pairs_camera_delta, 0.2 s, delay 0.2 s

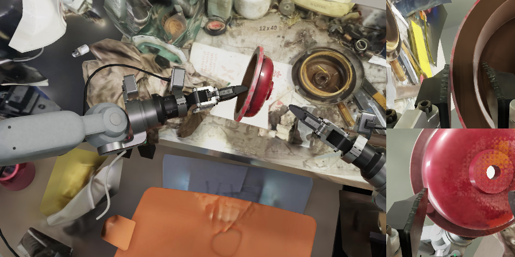R 195 -37 910, -82 -57 9, 19 -11 98, 59. L 102 -81 1006, 96 -23 13, 10 -14 -98, 21. Camera 1098, 0 -34 -94

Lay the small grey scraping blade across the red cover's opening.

R: position x=+37 y=+4 z=+8 rotation rx=+5.0 ry=+11.0 rz=-11.8 grip=+1 | L: position x=-11 y=-7 z=+22 rotation rx=+4.1 ry=-13.1 rz=+4.7 grip=-21
